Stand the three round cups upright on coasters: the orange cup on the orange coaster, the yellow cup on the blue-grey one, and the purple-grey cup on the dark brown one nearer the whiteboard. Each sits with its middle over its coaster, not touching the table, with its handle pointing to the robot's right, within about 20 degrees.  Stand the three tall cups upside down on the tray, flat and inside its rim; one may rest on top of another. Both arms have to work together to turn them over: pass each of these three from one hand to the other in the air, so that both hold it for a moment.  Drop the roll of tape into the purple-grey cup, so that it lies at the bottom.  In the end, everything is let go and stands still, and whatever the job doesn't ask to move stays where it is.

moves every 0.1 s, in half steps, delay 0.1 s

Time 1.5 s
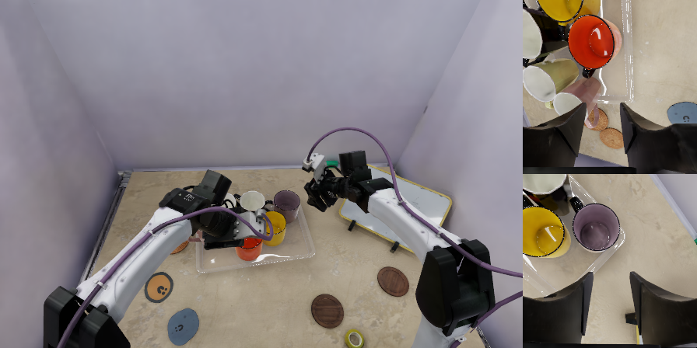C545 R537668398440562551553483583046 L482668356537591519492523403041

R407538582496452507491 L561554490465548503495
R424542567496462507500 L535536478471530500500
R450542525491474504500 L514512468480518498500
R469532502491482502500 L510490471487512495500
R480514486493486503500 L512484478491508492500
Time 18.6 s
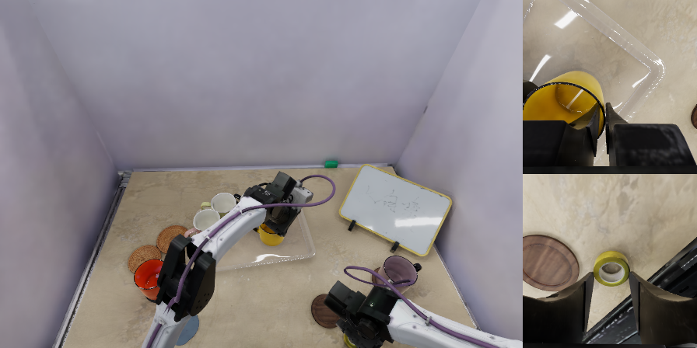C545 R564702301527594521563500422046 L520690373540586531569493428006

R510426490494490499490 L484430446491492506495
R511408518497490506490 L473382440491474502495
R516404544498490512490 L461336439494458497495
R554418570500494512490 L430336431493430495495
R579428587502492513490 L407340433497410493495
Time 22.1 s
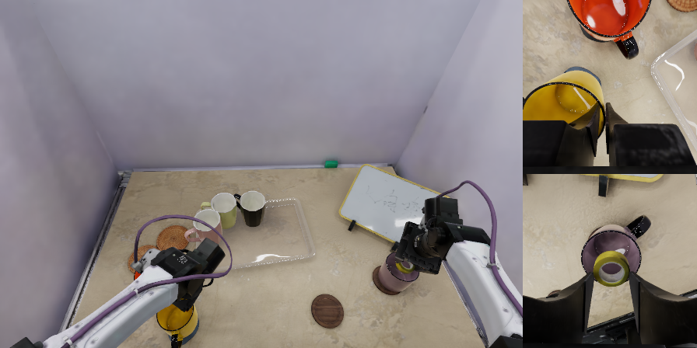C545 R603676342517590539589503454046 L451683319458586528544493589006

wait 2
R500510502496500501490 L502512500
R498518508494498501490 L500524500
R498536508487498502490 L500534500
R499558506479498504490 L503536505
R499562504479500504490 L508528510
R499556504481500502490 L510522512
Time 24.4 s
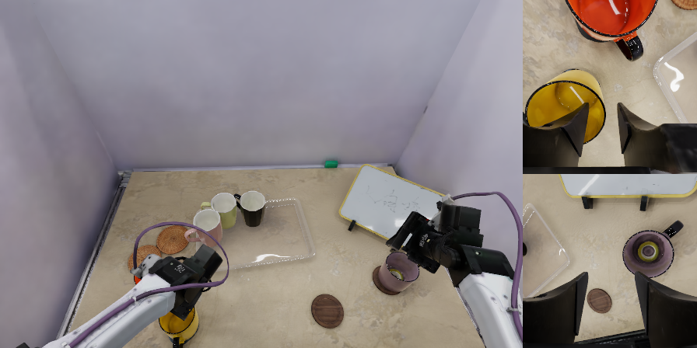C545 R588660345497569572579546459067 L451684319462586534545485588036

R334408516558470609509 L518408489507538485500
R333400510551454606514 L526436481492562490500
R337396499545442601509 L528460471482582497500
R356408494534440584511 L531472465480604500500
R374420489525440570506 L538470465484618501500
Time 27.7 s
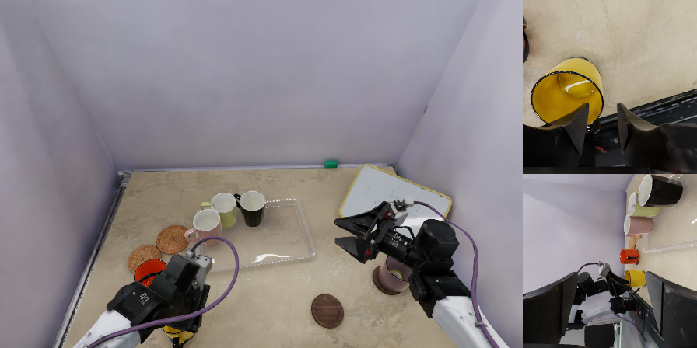C545 R547642346427513567520598503089 L459687307515593532596493474036

L504534511498498502500
L504516509
L503508507
L499504504
L498504502
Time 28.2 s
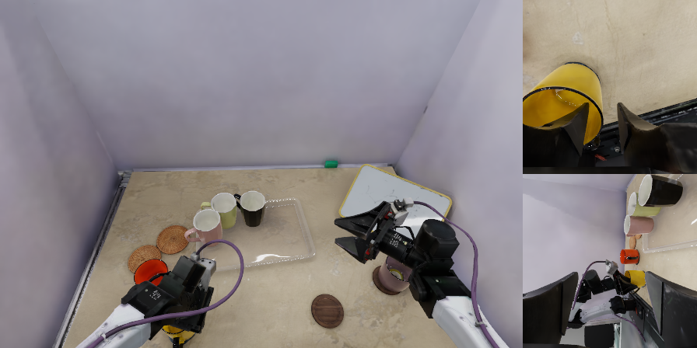C545 R547642346427513567520598503089 L460691308515594532596493474036

L496504499500498502464
L496504499498500502464
L496504499498498502476
L496504497498498502494
L494494487493498503494
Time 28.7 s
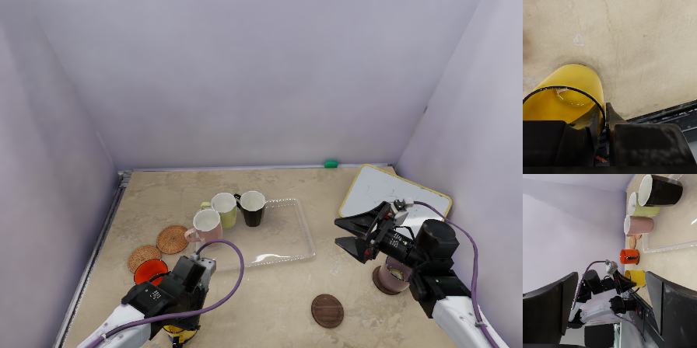C545 R547642346427513567520598503089 L460691308515594532596494474006

L488482477489496504494
L491450484489486502494
L493418493492478500494
L493414507494452499494
L491422523496430497494
L479448524492404500494
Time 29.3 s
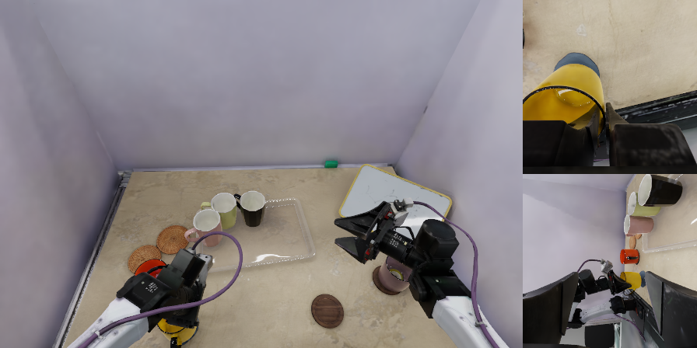C545 R547642346427513567520598503089 L460682308512595529599491487006

L465466524487384506494
L460468529493372507494
L459466533498366510494
L458462537506366511494
L458462537509366514494
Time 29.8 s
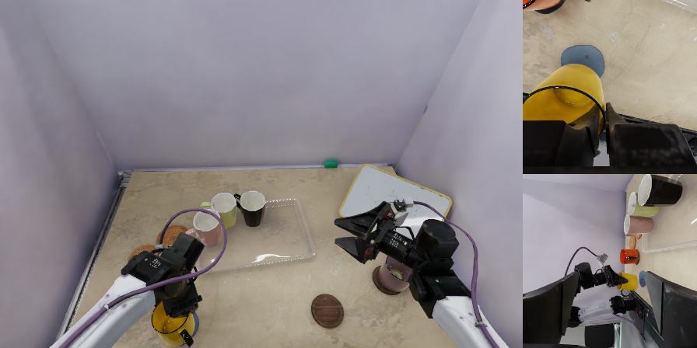C545 R547642346427513567520598503089 L456680313492597521584495554006

L461464541516378513494
L465466544520388512494
L467490534518412514494
L469510524516432513494
L470522508507456514494
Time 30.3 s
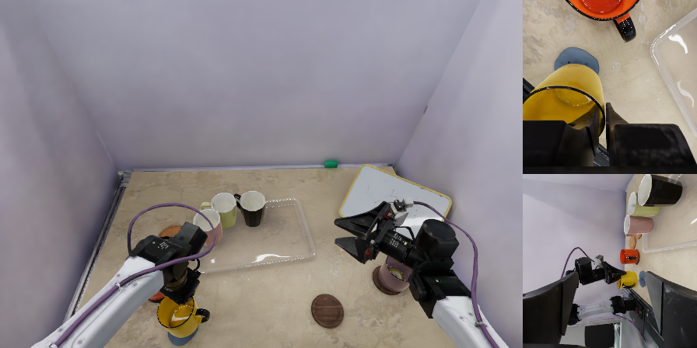C545 R547642346427513567520598503089 L454680320477596518540493591006

L470530496504472513494
L475520493502484513494
L478506498502490511494
L481492502504492509494
L483490503504494509494
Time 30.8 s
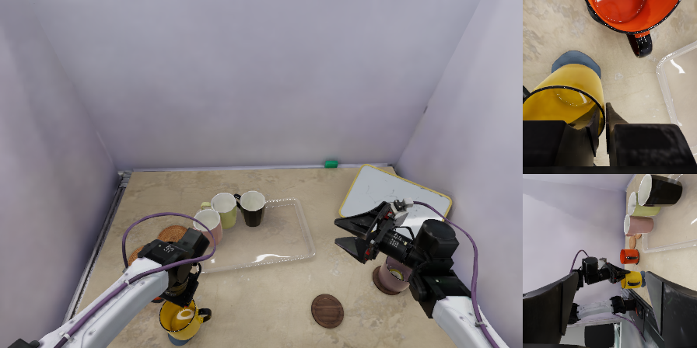C545 R547642346427513567520598503089 L453685319473595516531493595006

L482490500502494509494
L480490498502496511494
L482490497500496508494
L487492495499498506494
L491492494
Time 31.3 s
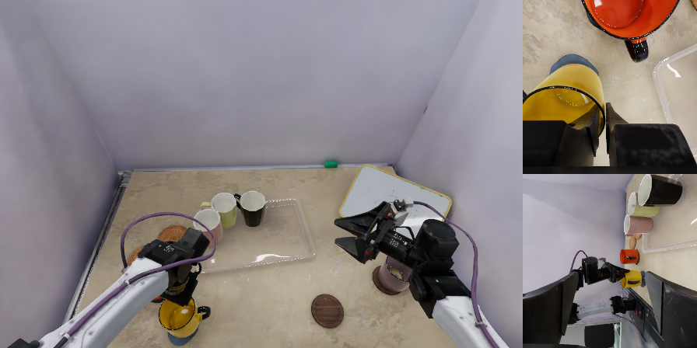C545 R547642346427513567520598503089 L451685320470594516529493595006

L494492497
L498492500
L502492502
L503492505
L505494507
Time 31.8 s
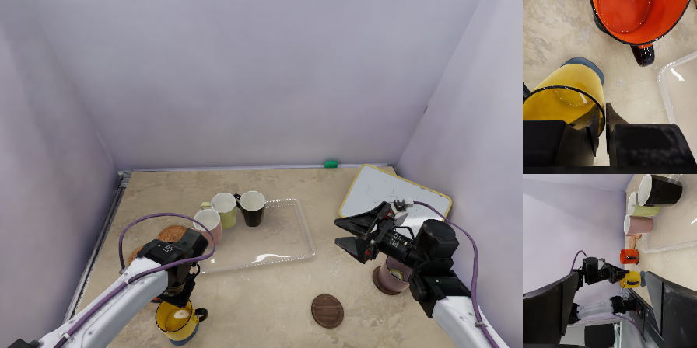C545 R547642346427513567520598503089 L450685319469594514528495596006

L503494505
L504496503
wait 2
L502508500
L502516500
L502528500
L500540498
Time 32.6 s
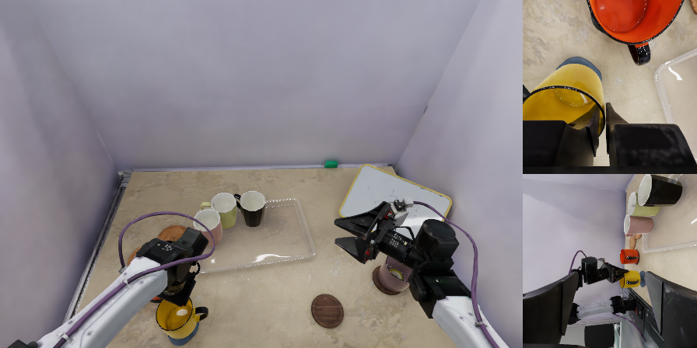C545 R547642346427513567520598503089 L450684320469594516528493596006

L499546496
L499546494
L501538496
L500534498
L499532496
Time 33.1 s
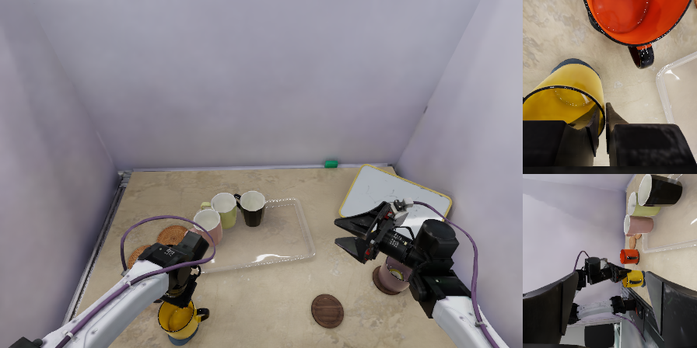C545 R547642346427513567520598503089 L450688320470594517528492596006

L499530494
L498528491
L498526491
L498526489
L498526489
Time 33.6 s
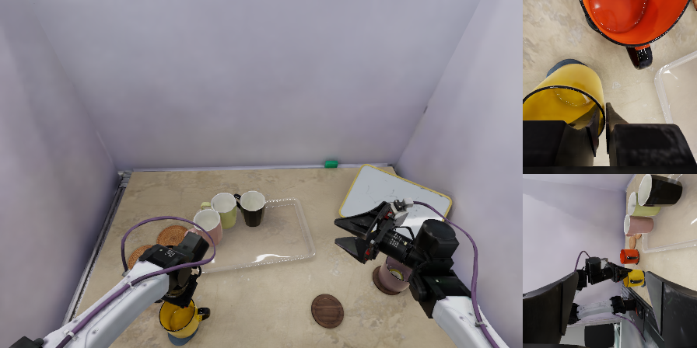C545 R547642346427513567520598503089 L451689320470594518528491596006

L498522489495500503531
L499516496498500502531
L500510498500500502527
L500508498
L499486496504500499500
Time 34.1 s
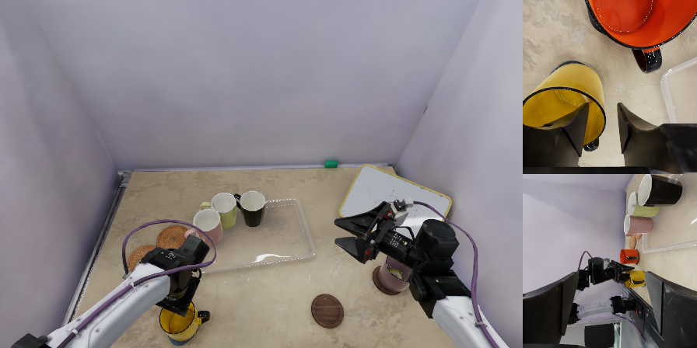C545 R547642346427513567520598503089 L450691319470594516528493596036

L497462493511500496500
L499434496520502492500
L502410498525506489500
L517400518527520487500
L532396537527536487500
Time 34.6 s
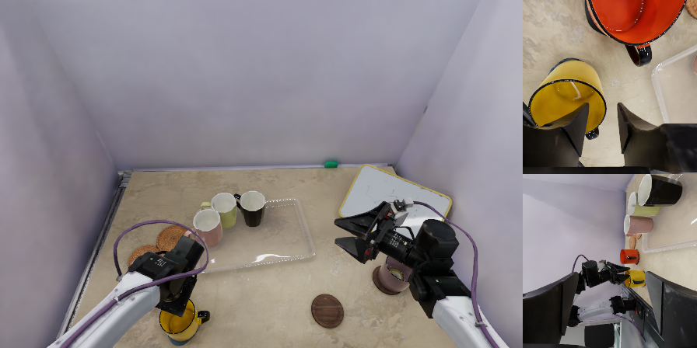C545 R547642346427513567520598503089 L450683319474593527529481594036

L559416571520562490500
L580436593514582493500
L602452624513602496500
L617460643516616501500
L623456651524624503500
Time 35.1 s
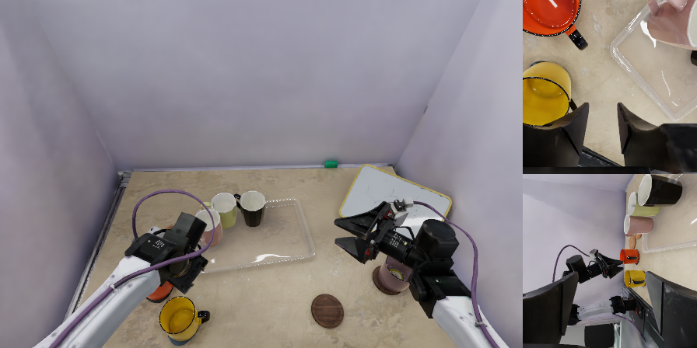C545 R547642346427513567520598503089 L461674335489592538565477573036

L626448655534628505500
L628442656542630506500
L631440654547632509500
L631440652553630512500
L632440650558628514500
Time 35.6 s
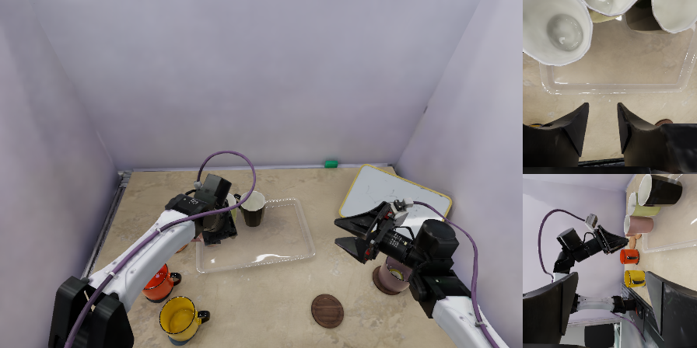C545 R547642346427513567520598503089 L480671363514586549597478510036

L627440643562618514500
L624440638563610512500
L608454615555590509500
L595468596546574505500
L568484560530552502500
